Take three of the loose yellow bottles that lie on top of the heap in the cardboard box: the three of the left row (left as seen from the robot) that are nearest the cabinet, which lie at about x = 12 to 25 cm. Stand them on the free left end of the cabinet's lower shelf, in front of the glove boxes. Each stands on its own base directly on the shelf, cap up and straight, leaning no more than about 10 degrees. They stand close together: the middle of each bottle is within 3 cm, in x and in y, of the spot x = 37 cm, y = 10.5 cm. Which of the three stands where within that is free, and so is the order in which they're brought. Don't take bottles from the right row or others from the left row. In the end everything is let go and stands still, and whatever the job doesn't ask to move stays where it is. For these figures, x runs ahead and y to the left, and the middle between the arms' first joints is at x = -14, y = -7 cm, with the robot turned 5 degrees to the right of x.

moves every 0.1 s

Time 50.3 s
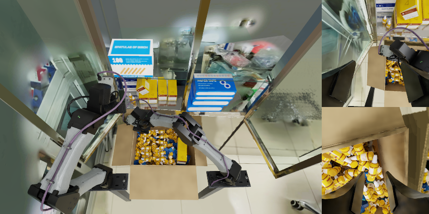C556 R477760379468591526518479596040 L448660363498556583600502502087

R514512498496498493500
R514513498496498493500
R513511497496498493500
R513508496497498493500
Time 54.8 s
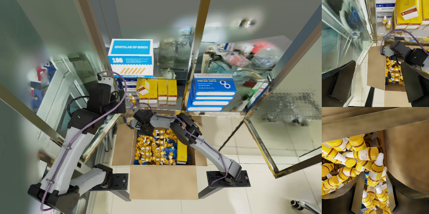C556 R483772378477596518514485598040 L448660363498556583600502502087

R500507502
R500508502
R502511500500500498500
R503512500
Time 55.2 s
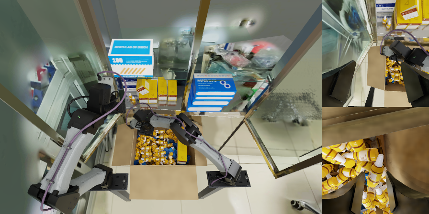C556 R483773378478596518514485598040 L448660363498556583600502502087

R500500500500500500500
hold
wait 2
R500502500500500500495
R500503500500500500495
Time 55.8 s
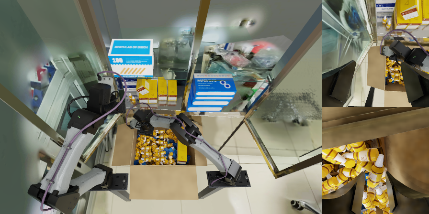C556 R483773378478596518514485598038 L448660363498556583600502502087

R500503501500500500470
R501503502501500500472
R501502503502501499483
R501502504502501499488
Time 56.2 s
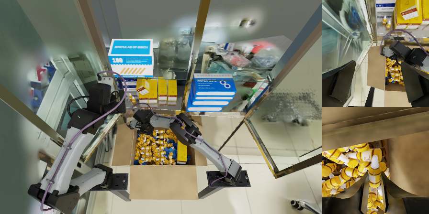C556 R483773377477596515513487598022 L448660363498556583600502502087

R501502505502501499488
R501502504502501499488
R494481503506500503490
R487460501509499507490
R488447499511501510490
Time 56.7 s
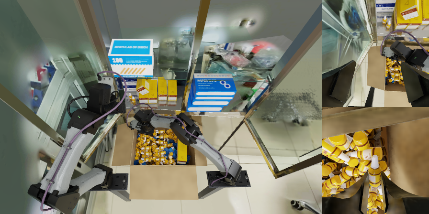C556 R484772376476596516514487598022 L448660363498556583600502502087

R487433499513502514490
R481426503517506520490
R477425504519509525490
R476431505519511528490
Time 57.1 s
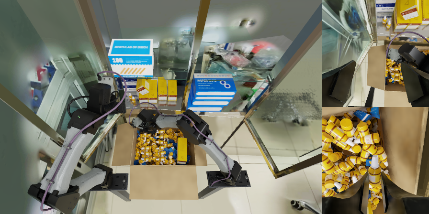C556 R486758374466591525519481596022 L448660363498556583600502502087

R477438505518513528490
R478440507518514529490
R477439508518515529490
R476436509519514530490
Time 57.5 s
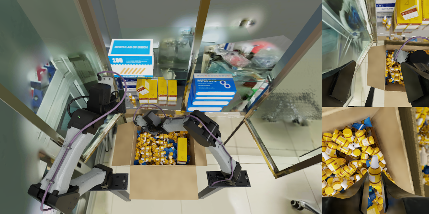C556 R487750372454580538533476591022 L448660363498556583600502502087

R474433511519515531490
R473433512520515532490
R472433513519515532490
R472433514519515532490
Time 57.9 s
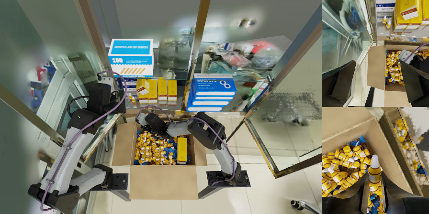C556 R484741373445565553548473584021 L448660363498556583600502502087

R472432515519515532490
R472431516520515533490
R473430516520515533490
R473431516519515533490
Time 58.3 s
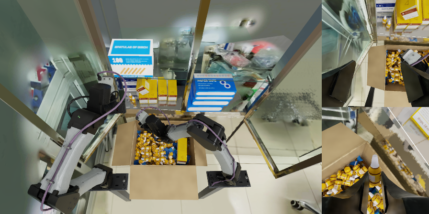C556 R478731377440544566562474574021 L448660363498556583600502502087

R474435516519515533490
R474440515518515532490
R474445515518514532490
R473446514517514532490
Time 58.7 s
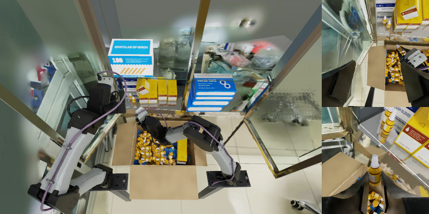C556 R472722381441522578575478563021 L448660363498556583600502502087

R473439514518514534490
R472437518518514535490
R471439521518513534490
R474454527514510528490
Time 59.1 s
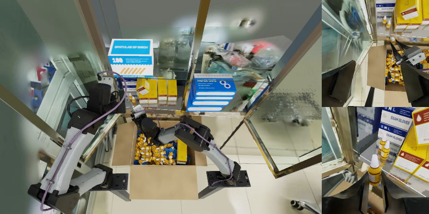C556 R463713388447497585585489552021 L448660363498556583600502502087

R479469528510508521490
R487477521507505515490
R491482520505504511490
R495485520504504510490
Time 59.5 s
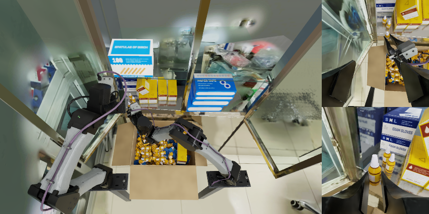C556 R457711394450488586587495549021 L448660363498556583600502502087

R494486521504503509490
R495490518503502507490
R496492513502502506490
R495493510501501505490
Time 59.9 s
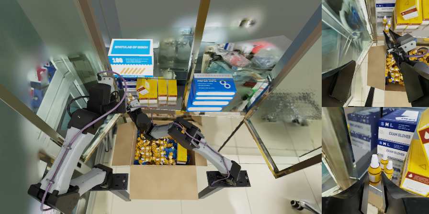C556 R456711400453486587588496547021 L448660363498556583600502502087

R494493508501500505490
R494493508501500504490
R494494508502500504490
R493494509502500504490
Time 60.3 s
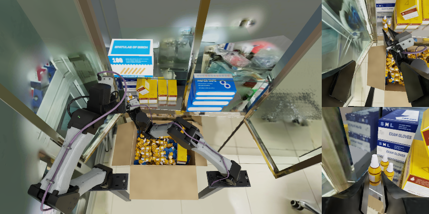C556 R454712402454485588589496546021 L448660363498556583600502502087

R494493507501500505490
R495492504501499504490
R496490501501499504490
R496489501502499505490
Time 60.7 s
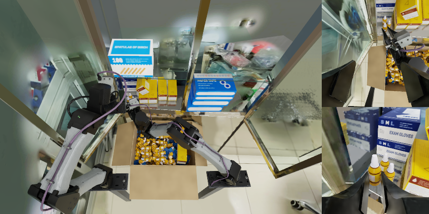C556 R454713403454486588589496546021 L448660363498556583600502502087

R496488501502499505490
R496488501502499505490
R497488501502499505490
R497488501502500505490
R497488501502500505490
R497488501502500505490
R497488501502500505490
R497489501502500505490
R498490500502500505490
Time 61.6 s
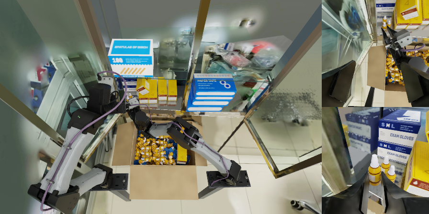C556 R453712403454485587589497546021 L448660363498556583600502502087

R499493500501500504490
R499495499501500504490
R499494499501500504490
R500494499501500504490
R499494499501500504490
R499494499501500504490
R499494499501500504490
R499494499501500504490
R499494499501500504490
R499493499501500504490
R500493500501500504490
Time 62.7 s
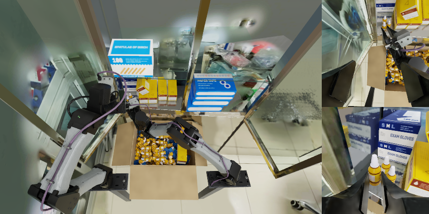C556 R453712403454484587589497546021 L448660363498556583600502502087

R500494499501500503490
R500495499
R500495499
R500496499
R500496499
R499498502
R498500503
